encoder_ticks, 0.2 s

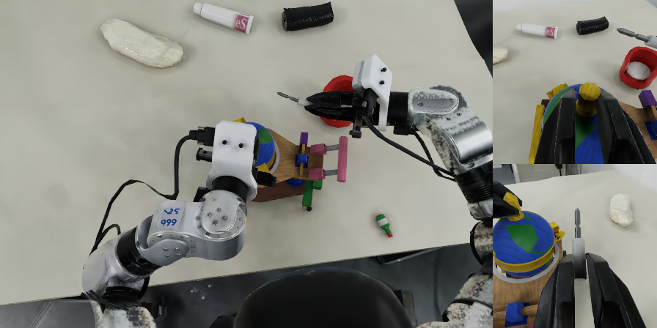R joints -68 -61 41 17 63 20 55, 369 -89 208, 36 89 -28, 93 -37 -1, 9. L joints -65 38 -26 -32 -104 48 80, 332 16 211, 88 -31 -35, -32 -95 2, 15. Camera 94 49 686, 37 -5 -93, -13 -99 0
1277,1351,2509,2245,2761,2271,2673,9,1310,2486,1753,1682,864,2590,2955,15

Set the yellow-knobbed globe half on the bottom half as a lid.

1277,1351,2509,2245,2761,2271,2673,0,1302,2490,1756,1690,843,2592,2958,0
